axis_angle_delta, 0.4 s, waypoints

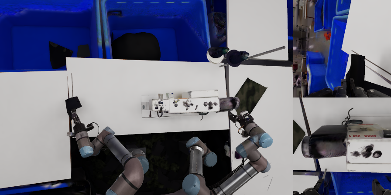R 378 -342 430, 51 -2 -86, 1 100 -1, 88. L 401 734 205, 81 31 -49, -46 -17 -87, 9. Camera 455 557 1648, 3 -22 -97, -2 -97 22

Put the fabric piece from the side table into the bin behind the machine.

right position: -0.2 -0.6 -0.4; rotation: -0.48 0.31 0.82 1.2; gripper: 8.2
left position: 13.8 -12.2 2.0; rotation: 0.00 -0.03 -1.00 12.2; gripper: 0.0
